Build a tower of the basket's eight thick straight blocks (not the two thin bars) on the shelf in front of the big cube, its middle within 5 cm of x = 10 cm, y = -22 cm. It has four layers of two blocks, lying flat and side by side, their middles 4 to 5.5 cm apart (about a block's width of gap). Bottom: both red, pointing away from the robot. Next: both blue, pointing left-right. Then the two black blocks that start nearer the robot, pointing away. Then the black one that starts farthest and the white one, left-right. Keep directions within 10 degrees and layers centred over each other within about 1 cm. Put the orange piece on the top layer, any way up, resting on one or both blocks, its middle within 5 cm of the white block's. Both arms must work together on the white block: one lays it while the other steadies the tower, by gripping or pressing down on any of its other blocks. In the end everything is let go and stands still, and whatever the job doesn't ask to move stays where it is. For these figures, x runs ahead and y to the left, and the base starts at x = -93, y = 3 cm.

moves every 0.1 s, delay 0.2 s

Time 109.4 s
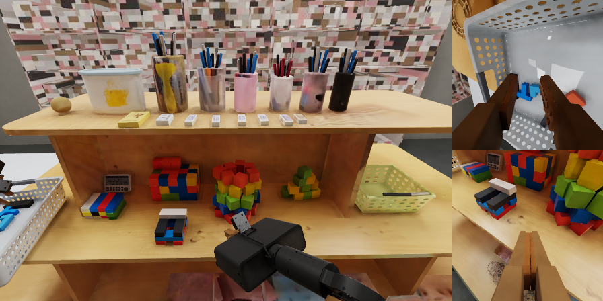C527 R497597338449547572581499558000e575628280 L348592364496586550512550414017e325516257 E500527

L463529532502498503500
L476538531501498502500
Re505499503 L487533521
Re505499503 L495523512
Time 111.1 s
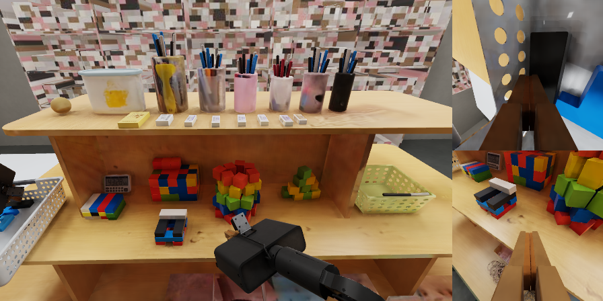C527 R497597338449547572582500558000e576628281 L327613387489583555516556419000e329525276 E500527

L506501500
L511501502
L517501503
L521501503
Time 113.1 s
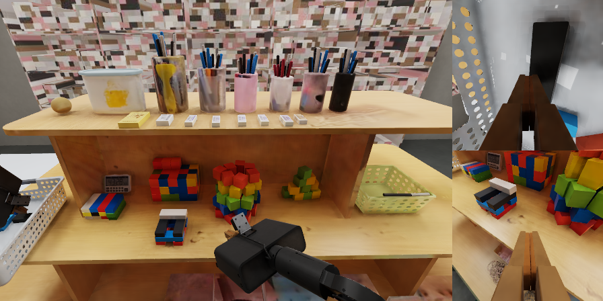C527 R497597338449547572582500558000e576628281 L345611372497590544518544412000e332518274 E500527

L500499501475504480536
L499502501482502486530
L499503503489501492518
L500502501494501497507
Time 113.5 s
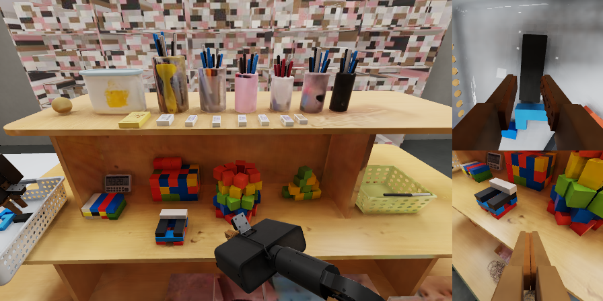C527 R498597338449547572582500558000e576628281 L346610371524597510520506402030e338527287 E500527

L499503501
hold
hold
hold
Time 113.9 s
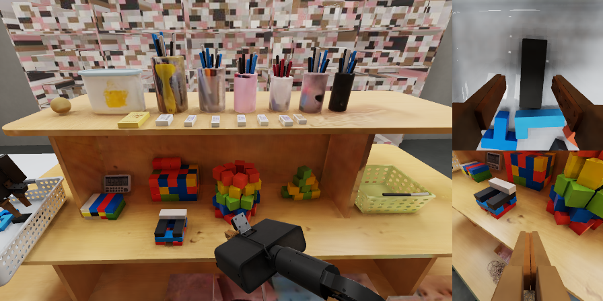C527 R497597338449547572582500558000e576628281 L346610371527596505519500402037e342531293 E500527

L501504499500502500500
L502509498500503499500
L502512498500503499500
L501513498
L500511499
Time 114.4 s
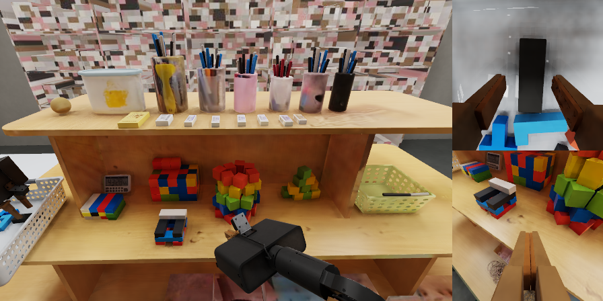C527 R497597338449547572582500558000e576628281 L346612371527596504516500401037e342532294 E500527

L500510500
L500506500500500500495
L500501499500500500495
L500500499500500500491
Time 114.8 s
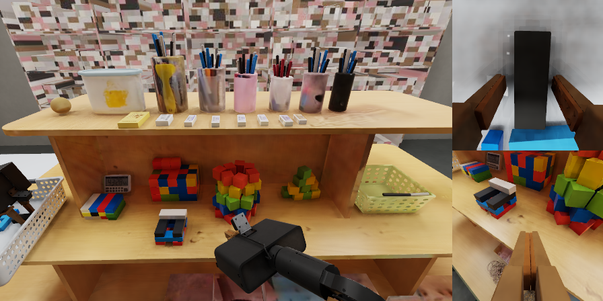C527 R497597338449547572582500558000e576628281 L347617371527596504515500401034e341534294 E500527

L500500500500500500491
L499500500500500500491
L499500500500500500491
L500500500500500500492
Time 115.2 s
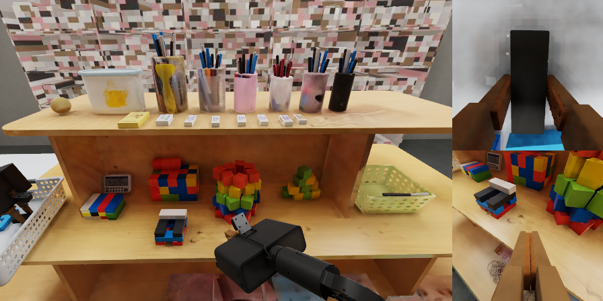C527 R497597338449547572582500558000e576628281 L347617371528596504515500401024e341534294 E500527

L500500500500500500495
L500500500500500500506
L500489500
L500479500
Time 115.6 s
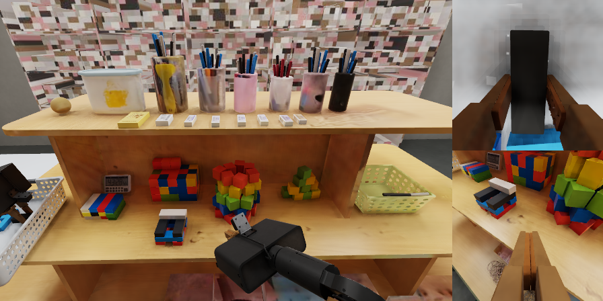C527 R497597338449547572582500558000e576628281 L347617371528596504515500401023e341533294 E500527

L503463500
L506450499
L507459501
L508474501
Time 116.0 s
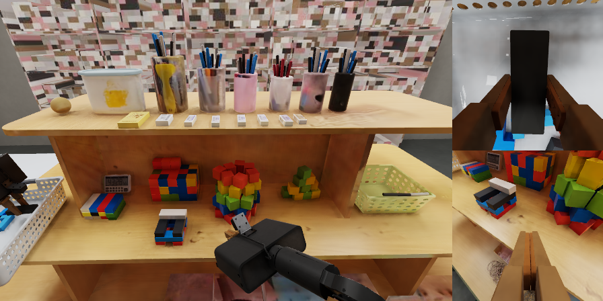C527 R497597338449547572582500558000e576628281 L348603370528596503515499401023e343529293 E500527

L505488500
L501497500
hold
hold
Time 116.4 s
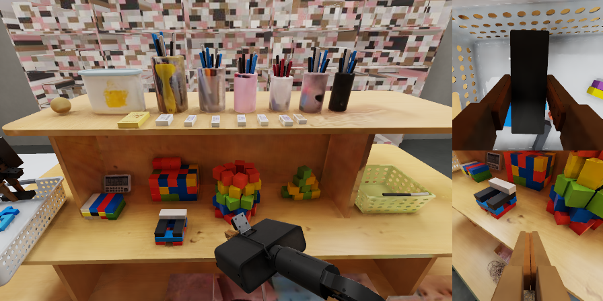C527 R497597338449547572582500558000e576628281 L350596370528596504515500401023e344524291 E500527

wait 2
L506499493502500500500
L512498486505501501500
L523495471510502501500
L531493460514502500500
L541490458515503499500
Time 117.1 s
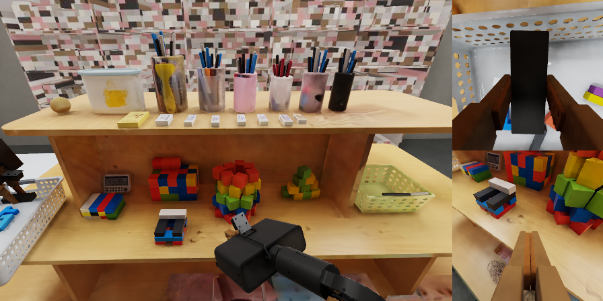C527 R497597338449547572582500558000e576628281 L356596364526596512514508401023e335522279 E500527

L548490463514503499500
L555493479508504500500
L560496493503503500500
L561502499498503501500
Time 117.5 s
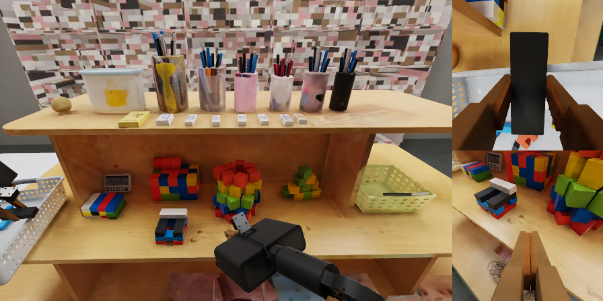C527 R497597338449547572581500558000e576628281 L375593348528592528511526404023e325520262 E500527

L561503502495504501500
L562504504493503502500
L562505504492503501500
L563506504492503501500
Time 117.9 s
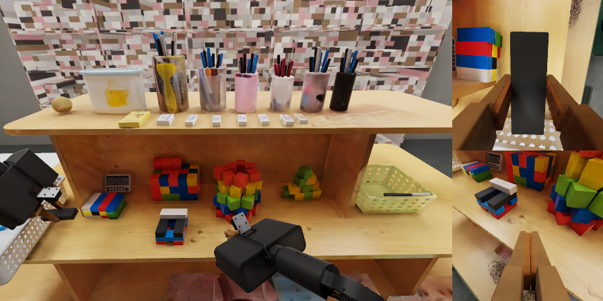C527 R497597338449547572582500558000e576628281 L399593349528593523507521403023e337510270 E500527

L562506504492503501500
L562506504492503501500
L562505505493503501500
L558510503494503501500
